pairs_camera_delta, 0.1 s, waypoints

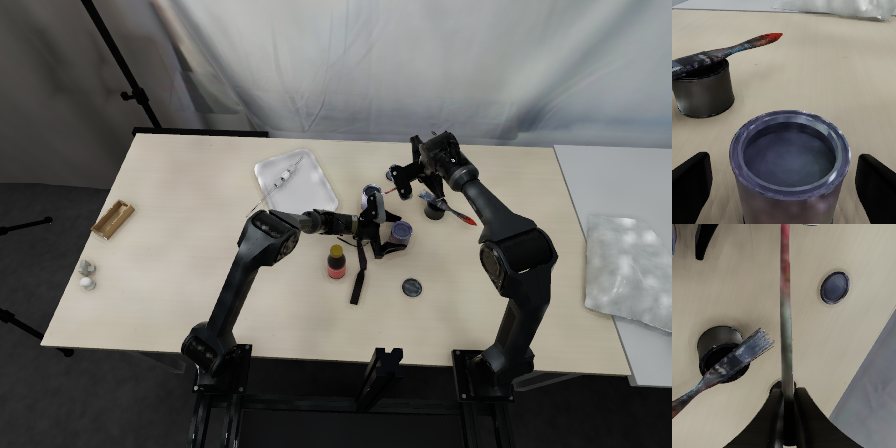R 225 -128 940, 11 10 99, -36 -92 13, 6. L 178 25 1027, 96 8 26, 7 86 -51, 84. Camera 931, 0 -52 -86

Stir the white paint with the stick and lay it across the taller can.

R: position x=+4 y=-7 z=-15 rotation rx=+4.1 ry=+4.3 rz=-6.2 grip=-6 | L: position x=+3 y=+5 z=+7 rotation rx=-0.8 ry=-0.9 rz=+0.3 grip=+1
